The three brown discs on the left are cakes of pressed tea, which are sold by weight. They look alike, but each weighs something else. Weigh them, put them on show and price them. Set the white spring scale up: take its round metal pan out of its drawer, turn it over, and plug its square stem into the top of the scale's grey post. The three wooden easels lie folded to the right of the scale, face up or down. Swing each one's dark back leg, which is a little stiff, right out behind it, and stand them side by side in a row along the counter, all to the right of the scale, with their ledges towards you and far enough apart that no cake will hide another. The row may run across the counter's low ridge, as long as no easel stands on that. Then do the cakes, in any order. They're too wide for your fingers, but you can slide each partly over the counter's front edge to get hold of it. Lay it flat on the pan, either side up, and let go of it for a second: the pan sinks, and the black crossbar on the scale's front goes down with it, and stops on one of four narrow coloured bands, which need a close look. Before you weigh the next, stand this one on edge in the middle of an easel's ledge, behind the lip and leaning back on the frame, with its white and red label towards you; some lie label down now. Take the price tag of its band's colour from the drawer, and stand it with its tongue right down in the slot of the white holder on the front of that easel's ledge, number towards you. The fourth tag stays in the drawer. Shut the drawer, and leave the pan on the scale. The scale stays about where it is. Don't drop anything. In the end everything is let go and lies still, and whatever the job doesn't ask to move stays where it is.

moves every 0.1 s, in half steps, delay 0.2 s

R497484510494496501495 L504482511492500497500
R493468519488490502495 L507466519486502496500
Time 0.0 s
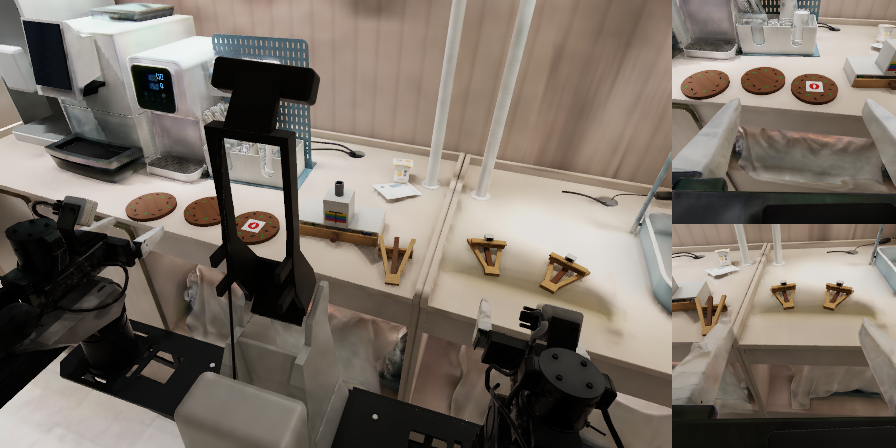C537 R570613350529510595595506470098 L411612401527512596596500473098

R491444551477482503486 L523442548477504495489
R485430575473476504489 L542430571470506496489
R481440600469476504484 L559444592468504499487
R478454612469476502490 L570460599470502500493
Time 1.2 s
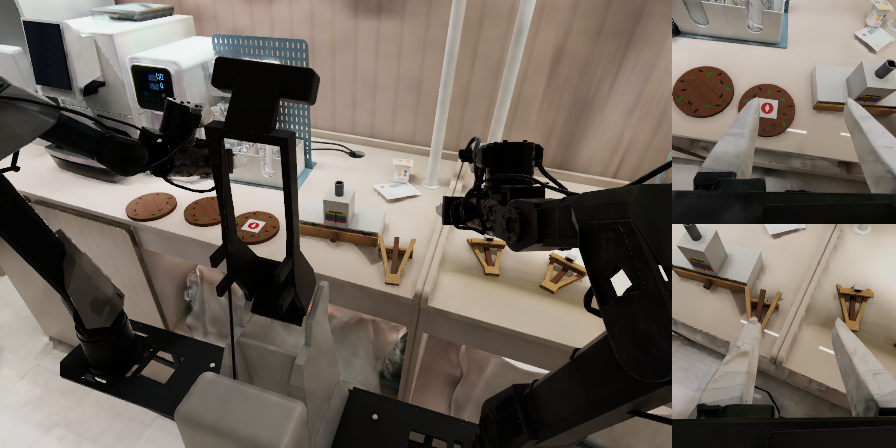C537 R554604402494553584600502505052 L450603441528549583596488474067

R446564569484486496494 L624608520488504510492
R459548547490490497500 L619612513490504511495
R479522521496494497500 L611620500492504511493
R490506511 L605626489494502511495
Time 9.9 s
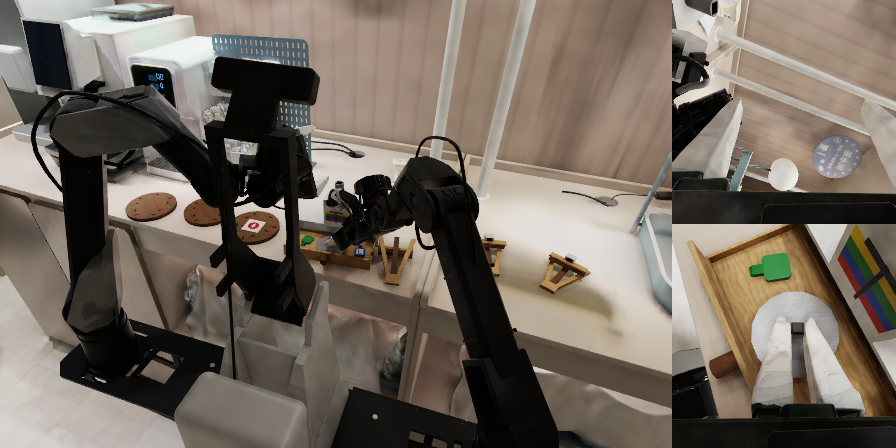C537 R498658445443568547564501577009 L495593432542515590476406527097

R502346460450536555492
R510344461438544566492
R529366484429546569492
R538380505427546570492
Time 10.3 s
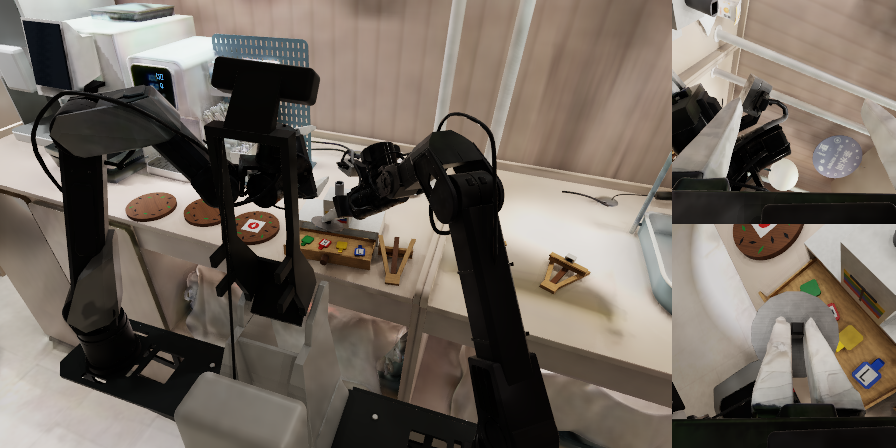C537 R497634438432562539571542556009 L495593432542515590476406527097

R549400537431546569492 L510510503
R555422552432544567492 L521522507
R547450551450534549492 L538544516
R536472544469524532492 L550558519
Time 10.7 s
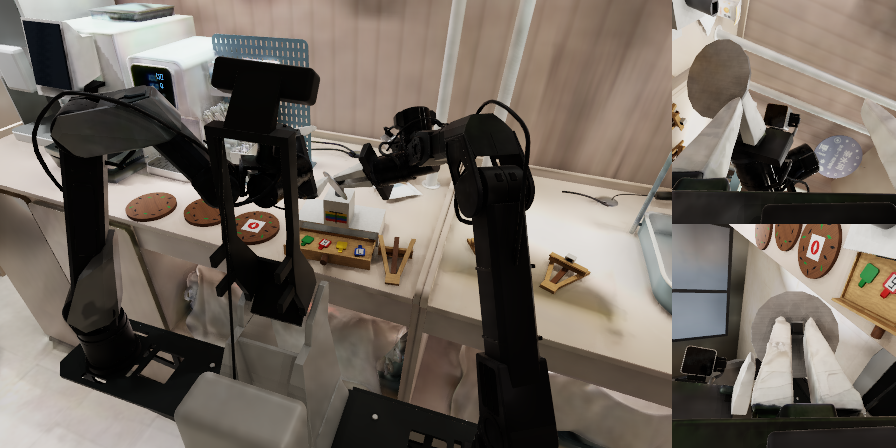C537 R503610440417543536546589498009 L495594432542515590476407527097

R517484523486510516492 L544552518
R505492509 L532538515
L515516510
L505504507
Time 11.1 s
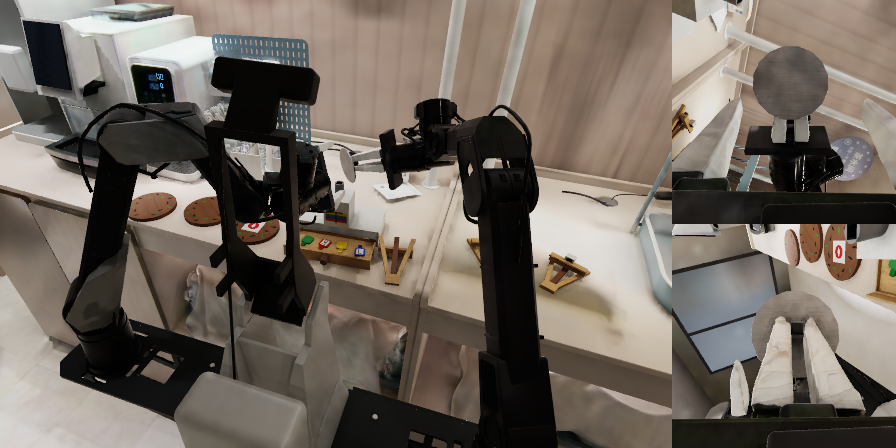C537 R509605446415534540525593474009 L503603435542516589477406527097

hold
hold
hold
hold
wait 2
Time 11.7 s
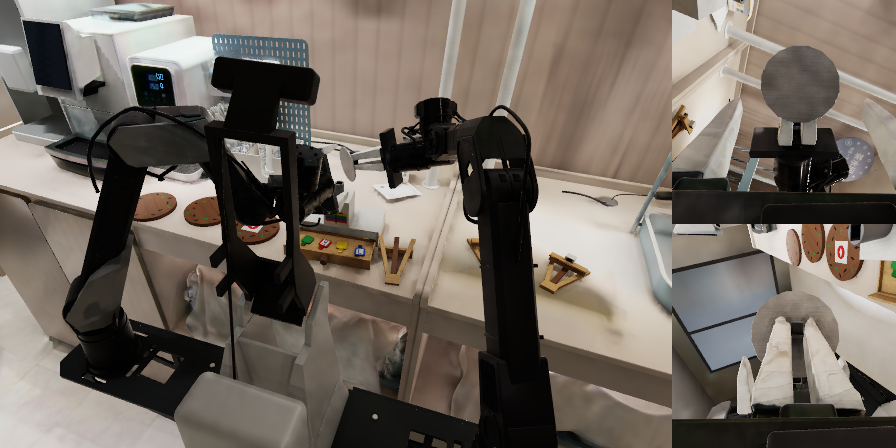C537 R509605446414533540525593474009 L505604435542515589477407527097

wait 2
L511502522
L524504546502498500500
L528508561
L528512559
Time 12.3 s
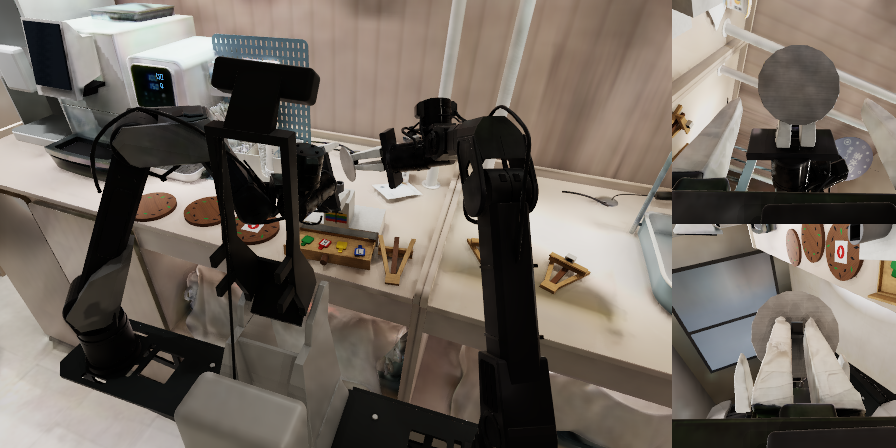C537 R509605446414533539525593474010 L506603438543514589476407526097

L515508537500498502467
L504504515500498502467
L500502500500500502479
L500500498500500500490
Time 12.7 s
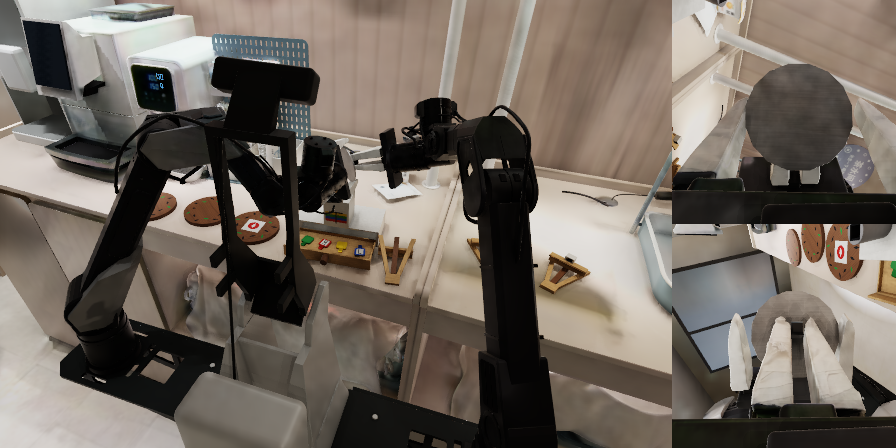C537 R509605446414533539525593474010 L511605447541514590476406526081

L500500498500500500490
L500500498500500502490
R500500500500500500522
R500500500500500500522
R500500500500500500517
hold
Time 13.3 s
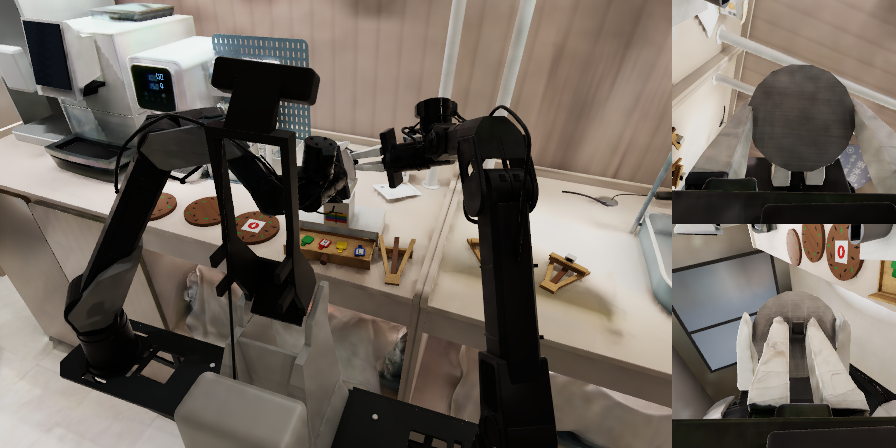C537 R509605446414533539524593474020 L511605447541514590477406526075

hold
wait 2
R524492487
R546486476500500498500
R559534454509508465500 L497504508501508518490
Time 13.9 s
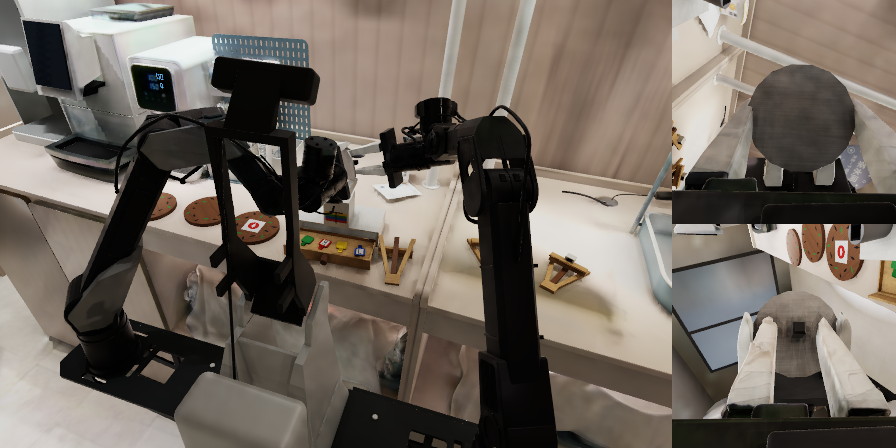C537 R509605446414533539525593474030 L511605447541515590477406526075

R556580433520512432500 L496508514504516539490
R539618411518512418508 L490508529508530570490
R530632407519510414508 L486508538509540590490
R526636407521510412509 L481506546510542598490
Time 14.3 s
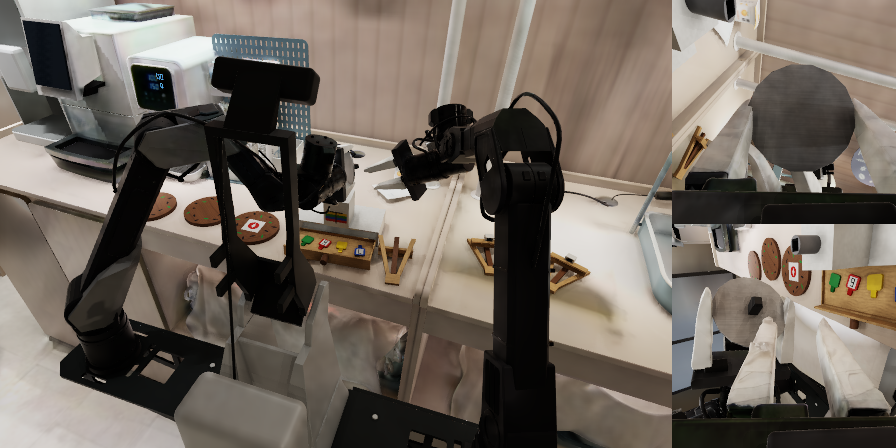C537 R521614439432554550552583482031 L511608448546523586501403525076

R526638407521510412505 L483506546511542603490
R526636407521510414507 L485508546511544605490
R524636406520510416500 L489512547509544604490
R517608426513506435500 L489518545508542600490
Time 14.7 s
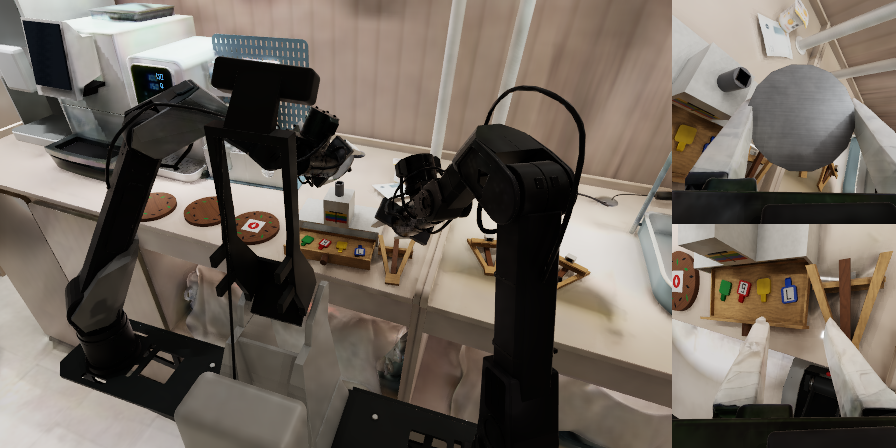C537 R529638424480572566591540485042 L508611455544550574572431504076

R509586441505502454500 L492520543508540596490
R506540473503502478500 L496534530505524561490
R497514490501500494500 L499550518504512531490
L497540508500504512490
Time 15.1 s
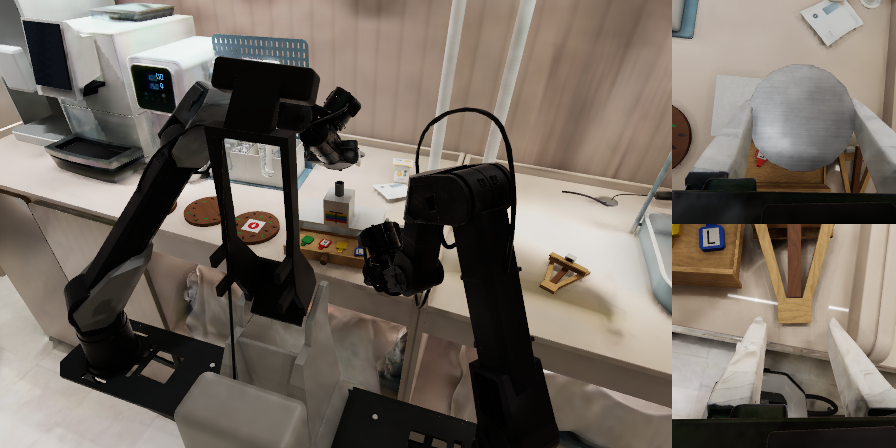C537 R533658412513568572598501481045 L506614462524569568597491476076

L497518504
L499502504
L499496504
L500498502
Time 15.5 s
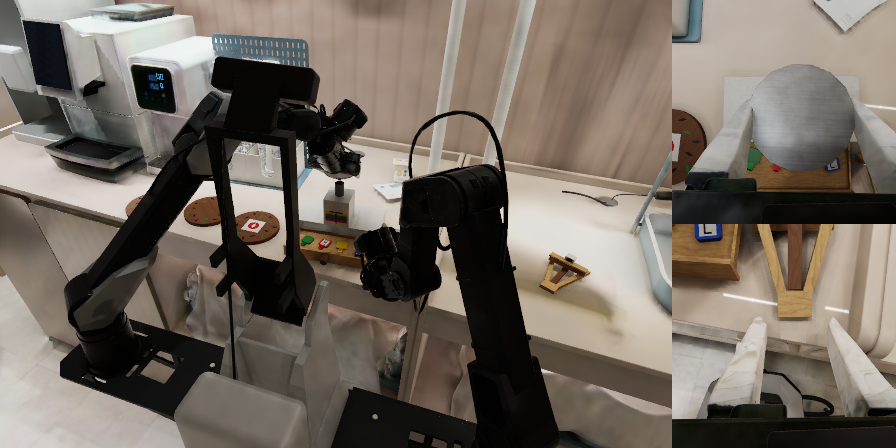C537 R533658411514568572598500482045 L505621463519571567596501472076

hold
hold
hold
hold
hold
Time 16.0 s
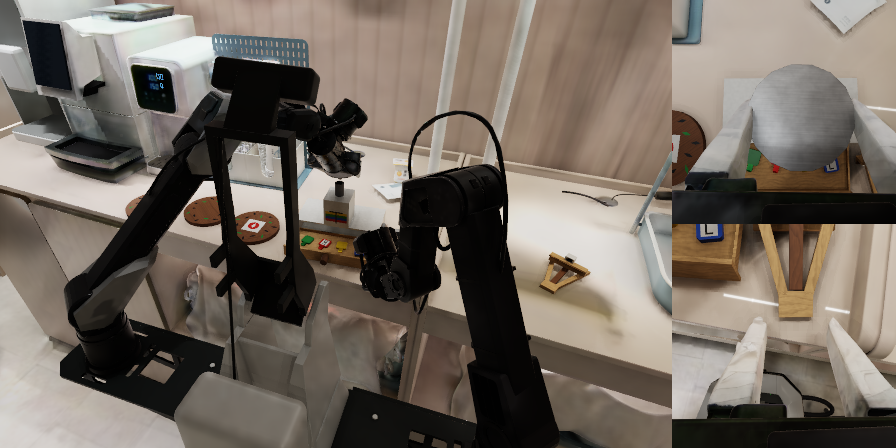C537 R532658411514567573598500482045 L506620464519571568596500472075

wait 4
R504510513 L498510502
R506522525 L496522501502498498490
R510532532500500500500 L494534499
R509534534 L496540497
R507520521502500500476 L498538498
R504508511502500500476 L500536498
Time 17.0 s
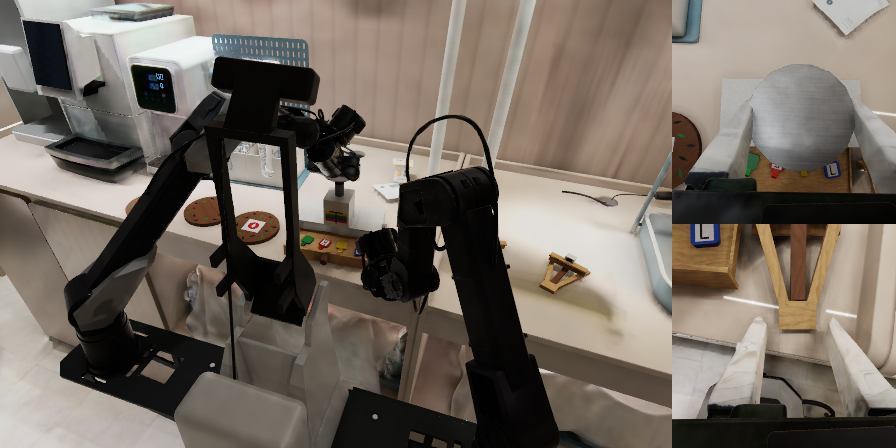C537 R533662415513567573598500482045 L505624464520570569596499473075

R502504500500500500485 L500526498
R502502498498500500491 L500516498
R502504498498500500491 L500512500498500502524
R502502500498500500491 L500512500498500502524
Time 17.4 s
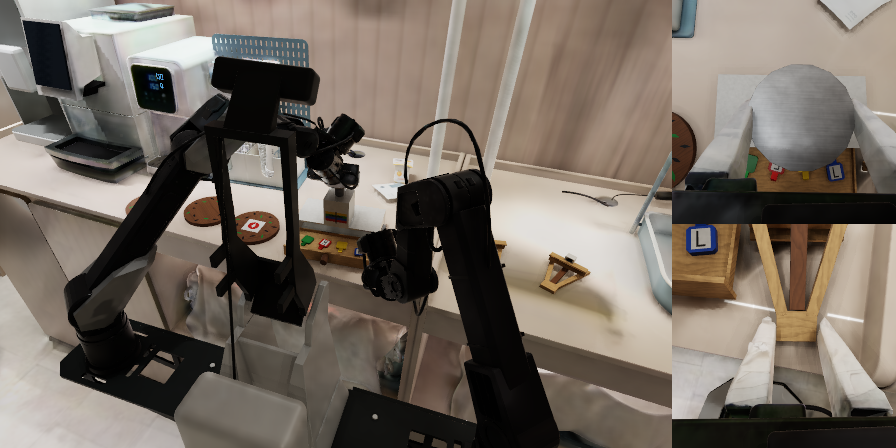C537 R533663418513566574598500482031 L505627464520569569596499473075

L500512500498500502517
L498510498
L498506498
hold
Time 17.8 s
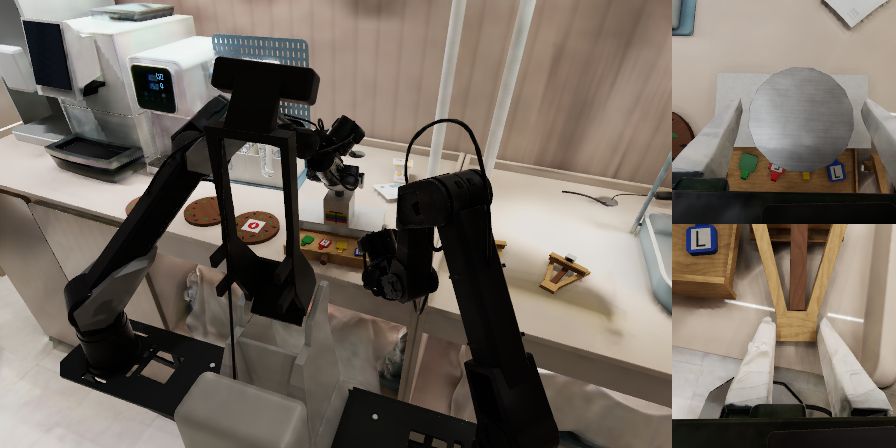C537 R533663418513566574598501482031 L505628464520570569596499474097

hold
hold
hold
L496486483
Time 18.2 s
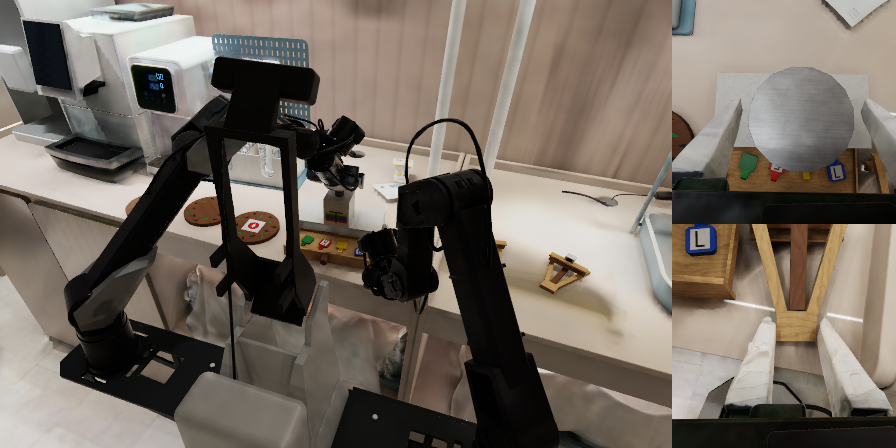C537 R534663418513566574598500482031 L505628464520570569596499474097

L491468466
L490454458
L494444455
L498466471
L502486486
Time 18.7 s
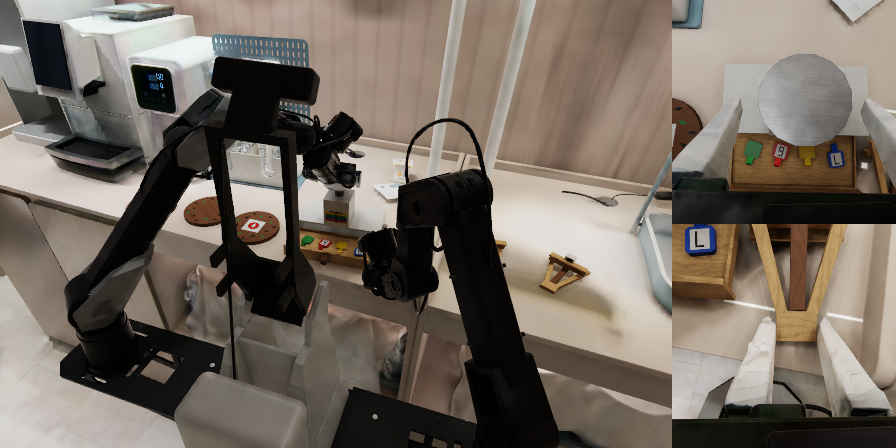C537 R534663418513566574598500482031 L503624459518570569597499475097

L501498496
hold
hold
L502496498
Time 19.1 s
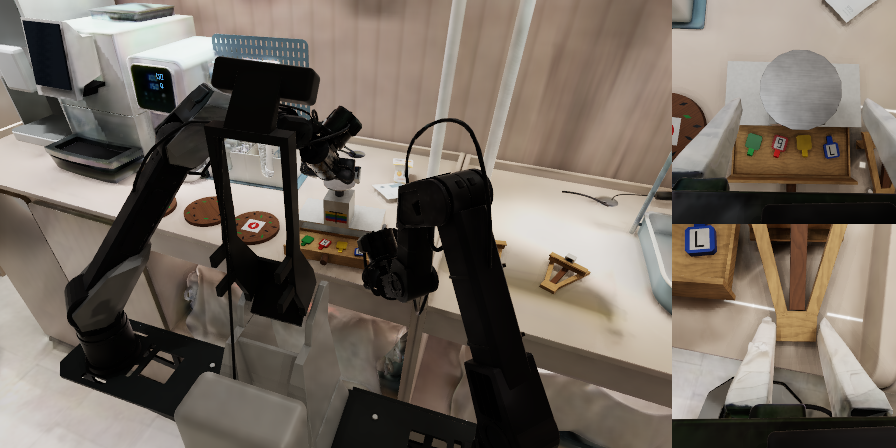C537 R534663418513566574598500482031 L502621457519570569597499474097

L503498496
hold
hold
hold
hold
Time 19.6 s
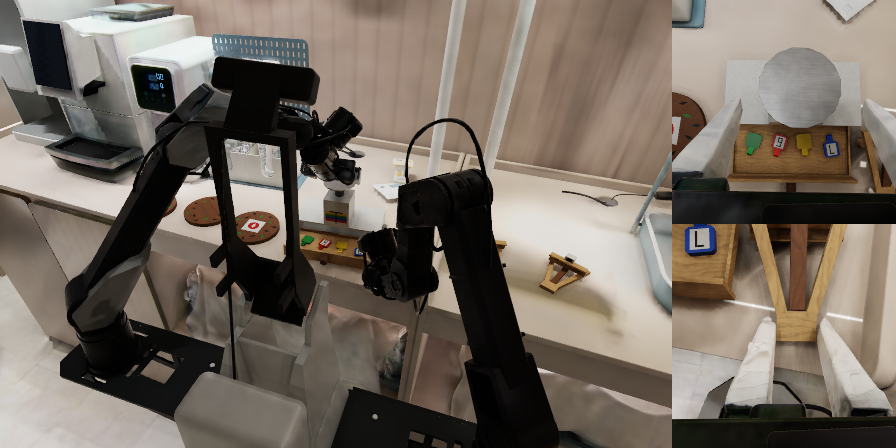C537 R534663418513566574598500482031 L503621457519570569597499474097

R500474500 L504488499495498481500
R500448500 L509478495490496460500
R498400500502500514490 L515454494480496428488
R492356511508500531490 L515440496471496407488
R487334518508502572490 L511434496464500400483
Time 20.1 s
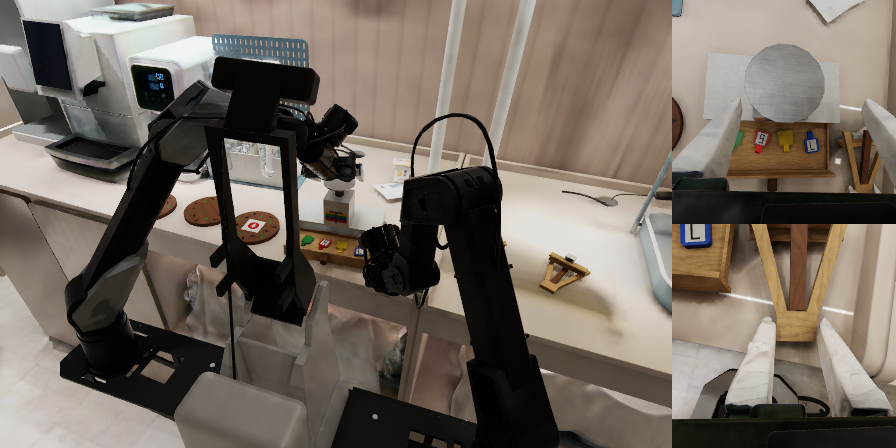C537 R534660416513570570599499483031 L506619454533569564594478475095

R483338520503502606490 L511438494462508401489
R496346516498500611490 L511446494461516409484
R498348516496494609490 L511452494460524415489
R496350516491488602490 L511460494460534426484
